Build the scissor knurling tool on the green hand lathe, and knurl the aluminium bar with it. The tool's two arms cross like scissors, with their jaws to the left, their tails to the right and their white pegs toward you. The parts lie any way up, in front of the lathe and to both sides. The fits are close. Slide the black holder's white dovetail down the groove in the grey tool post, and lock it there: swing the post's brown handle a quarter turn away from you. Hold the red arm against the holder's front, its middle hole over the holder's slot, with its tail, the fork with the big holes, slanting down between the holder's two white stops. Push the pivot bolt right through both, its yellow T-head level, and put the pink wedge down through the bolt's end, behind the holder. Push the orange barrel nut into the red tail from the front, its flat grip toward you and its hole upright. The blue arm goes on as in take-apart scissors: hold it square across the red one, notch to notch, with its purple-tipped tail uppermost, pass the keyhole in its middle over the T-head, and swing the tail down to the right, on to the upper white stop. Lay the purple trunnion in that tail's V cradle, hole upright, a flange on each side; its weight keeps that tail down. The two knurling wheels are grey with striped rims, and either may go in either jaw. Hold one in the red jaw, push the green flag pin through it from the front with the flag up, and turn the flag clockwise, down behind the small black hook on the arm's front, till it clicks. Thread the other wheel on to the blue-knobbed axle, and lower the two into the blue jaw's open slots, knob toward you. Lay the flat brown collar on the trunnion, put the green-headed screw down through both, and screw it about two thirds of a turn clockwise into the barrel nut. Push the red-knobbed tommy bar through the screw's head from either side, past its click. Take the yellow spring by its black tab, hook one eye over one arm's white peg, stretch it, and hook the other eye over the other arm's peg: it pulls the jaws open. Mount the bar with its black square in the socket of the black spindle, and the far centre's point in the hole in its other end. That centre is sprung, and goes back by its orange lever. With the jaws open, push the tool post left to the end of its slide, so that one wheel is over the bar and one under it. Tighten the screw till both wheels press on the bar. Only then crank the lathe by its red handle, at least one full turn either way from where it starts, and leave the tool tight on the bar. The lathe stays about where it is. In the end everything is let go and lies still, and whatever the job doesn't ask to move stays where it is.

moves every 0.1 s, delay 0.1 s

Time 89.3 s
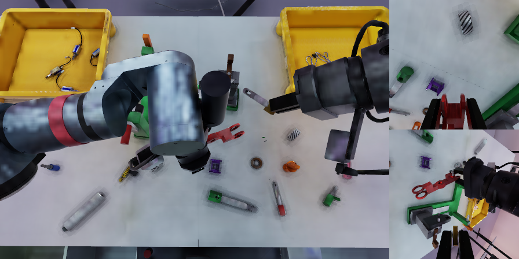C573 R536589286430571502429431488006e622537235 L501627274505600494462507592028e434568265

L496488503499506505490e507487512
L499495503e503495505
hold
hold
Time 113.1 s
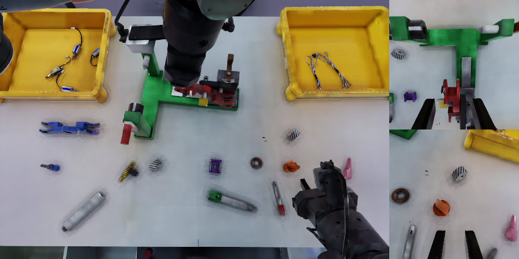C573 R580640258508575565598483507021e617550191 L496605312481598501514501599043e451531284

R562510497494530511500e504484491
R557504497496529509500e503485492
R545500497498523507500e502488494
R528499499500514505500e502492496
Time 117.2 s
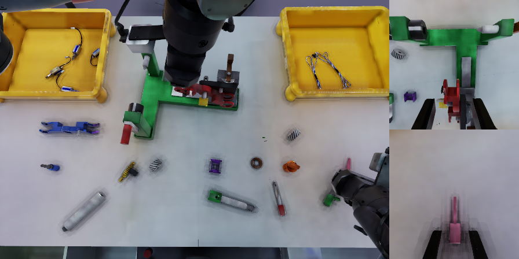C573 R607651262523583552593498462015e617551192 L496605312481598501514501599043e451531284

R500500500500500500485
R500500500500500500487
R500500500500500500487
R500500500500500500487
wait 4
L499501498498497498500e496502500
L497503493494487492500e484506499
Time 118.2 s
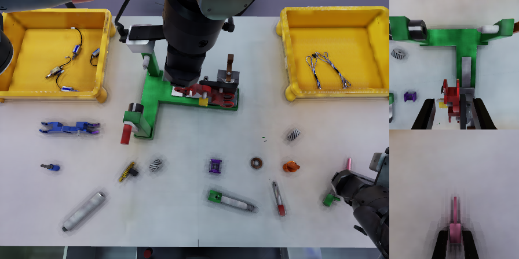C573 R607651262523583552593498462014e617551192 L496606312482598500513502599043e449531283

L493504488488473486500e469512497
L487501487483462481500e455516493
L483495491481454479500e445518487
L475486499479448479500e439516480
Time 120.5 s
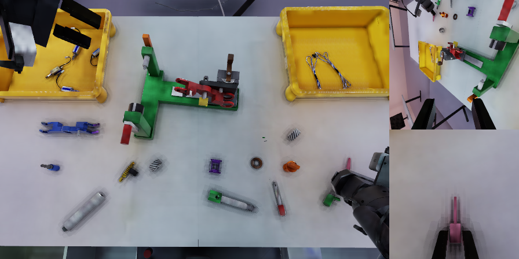C573 R607651262522583552593498463014e617552193 L461580317576565496435575489043e396537258

R484494523501493498490e500507513
R480491529501492497490e500509517
R475488535502490496490e500510521
R470485538502487496490e500510525
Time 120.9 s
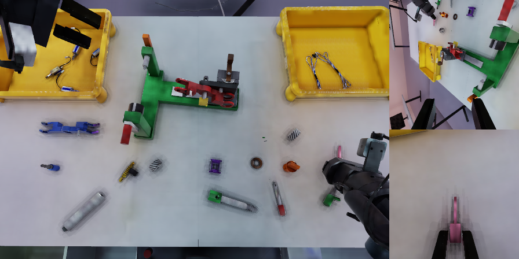C573 R600649272520581555596494473014e617554198 L461580317576565496435575489043e396537258

R466481540501485495490e500509529
R464478541501484493490e499509533
R460474542502482493490e497508536
R458471541501480492490e496505538
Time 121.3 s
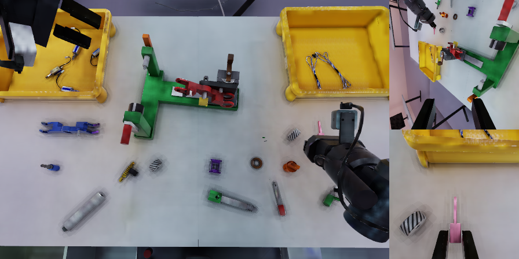C573 R586641287514579559599485496013e617558211 L461580317576565496435575489043e396537258

R458467538501479490490e495503540
R457464535502478488490e494500542
R457462530501476487490e493496543
R459460527501475485490e492493543
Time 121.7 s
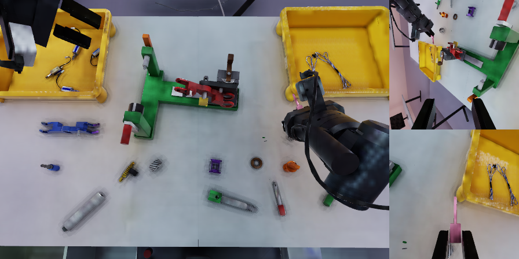C573 R568628302507578562591469528013e615559227 L461580317576565496435575489043e396537258

R462459523502474484490e491489542
R464459518501474482490e490486541
R469458513501474480490e489483540
R471458510502474480490e488480537
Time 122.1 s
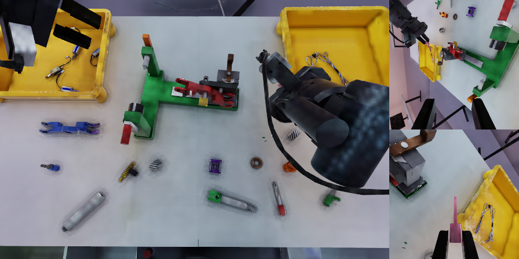C573 R553612309503577564562448559013e611554244 L461580317576565496435575489043e396537258

R476460507503475479490e488477534
R481461505503476478490e488475531
R486462502503477477490e488474527
R490464501503479477490e489474524
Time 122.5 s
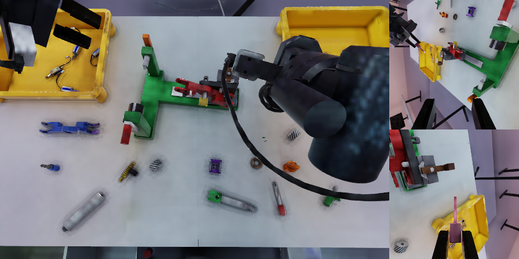C573 R544596311503574567517434573013e605545258 L461580317576565496435575489043e396537258

R493467500502481478490e489474521
R495469500503483480490e490475517
R498472499503485481490e491477514
R500476499502487482490e492479511
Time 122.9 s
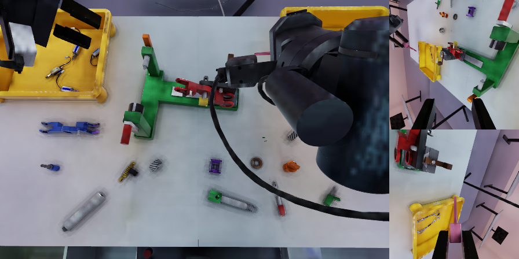C573 R542583311508571570475433570013e601535266 L461580317576565496435575489043e396537258

R501478499502489485490e493482509
R502482499502492488490e495485506
R502488500502495491490e496489504
R501493500501497495490e497494503
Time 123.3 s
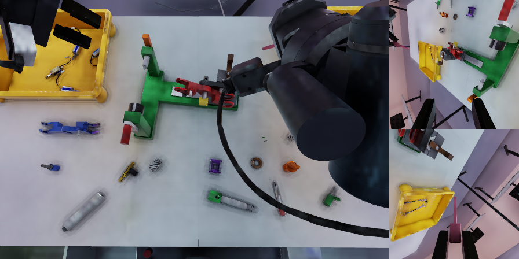C573 R542576310512567573451439563013e598528270 L461580317576565496435575489043e396537258

R500497499e499498501
hold
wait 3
R495503501499498499490e496501503
R481516504496492494490e485502510
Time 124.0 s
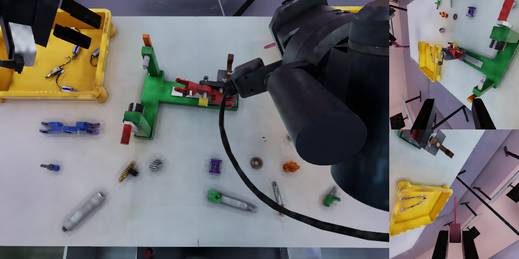C573 R542575310512566574448441562014e596527271 L461580317576565496435575489043e396537258

R465531505492484488490e469502518
R454541506490478482490e456501522
R451545507492474478490e446498522
R454544508494473476490e442495519
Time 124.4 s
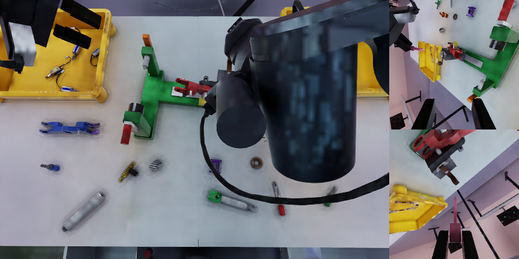C573 R527589312508573568422462550013e583528277 L461580317576565496435575489043e396537258

R462539512497474474490e442493514
R470530515501476476490e447492508
R479519515502481481490e458492503
R489509511502489488490e474494501
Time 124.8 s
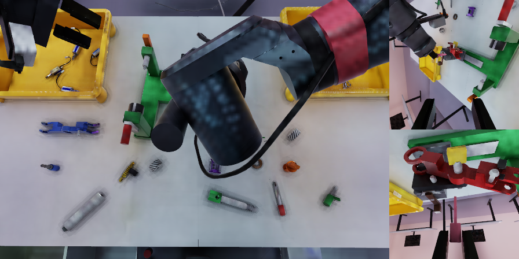C573 R512604317509572569402495518013e562525283 L461580317576565496435575489043e396537258

R496502505502496496490e489498500
hold
hold
hold
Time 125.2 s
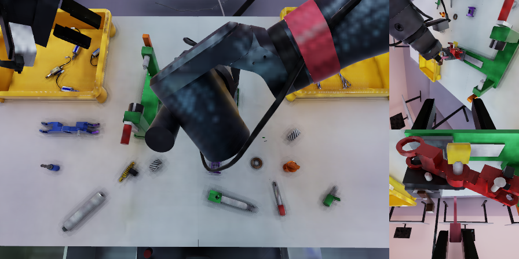C573 R510605319509570571401502511014e557524283 L461580317576565496435575489043e396537258

hold
R499502500
R499502500
R499503500
R500504501
R500504500
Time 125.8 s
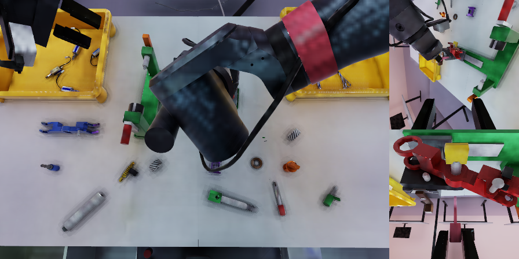C573 R510606320509570571401502511014e556524283 L461580317576565496435575489043e396537258

R500503500499499500490
R499503500
R501503500
R501504500
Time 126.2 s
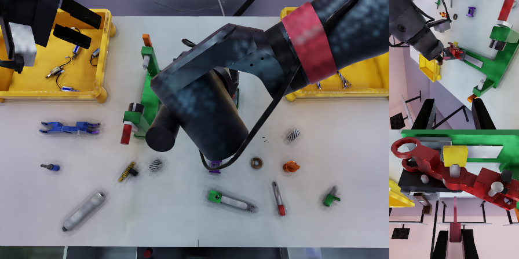C573 R509606320508571570400502510014e556525283 L461580317576565496435575489043e396537258

R501504500
R500504500
R500504499
R500504499
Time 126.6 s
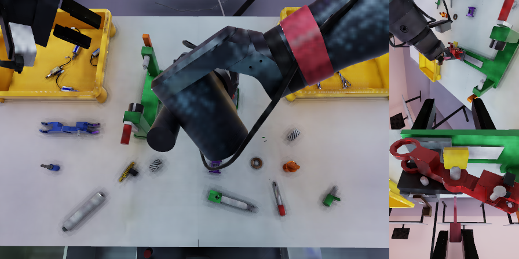C573 R509607320508571570400502510014e556525283 L461580317576565496435575489043e396537258

R501504500
R501504500
R501504499
R500504499
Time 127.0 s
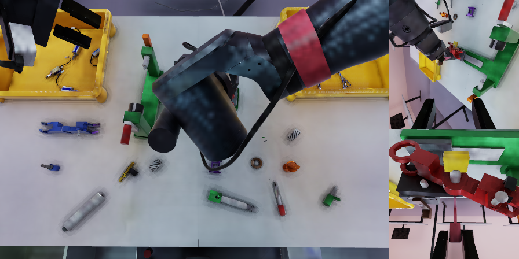C573 R510609320508571570400502510014e556526283 L461580317576565496435575489043e396537258

R500504500
R501503500
R501503499
R500504499
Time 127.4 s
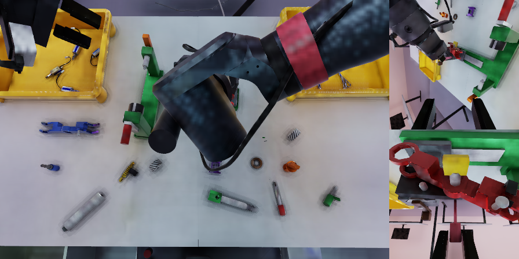C573 R510609320508571570400502510014e556527283 L461580317576565496435575489043e396537258

R500504500e503507499
R501504500e503507499
R501504499
R500503500
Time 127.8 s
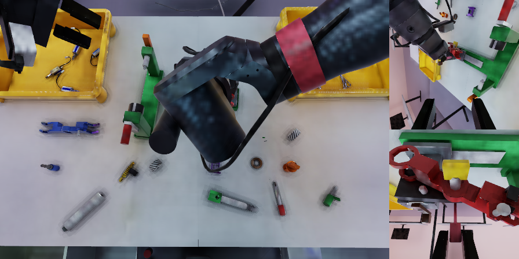C573 R510611320508571570400502510014e556528282 L461580317576565496435575489043e396537258

R500504500
R501504500
R500504499
R500504499
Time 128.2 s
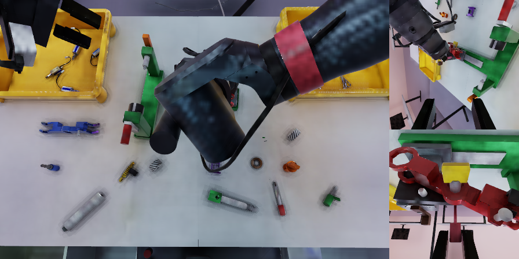C573 R510611320508571570400502510014e556529282 L461580317576565496435575489043e396537258

R500504499
R501503500
R501503500
R500504500
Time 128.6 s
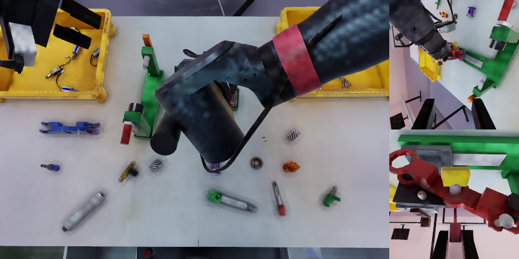C573 R510612320508571570400502510014e556530282 L461580317576565496435575489043e396537258

R500504500
R501504499
R501504499
R500504500
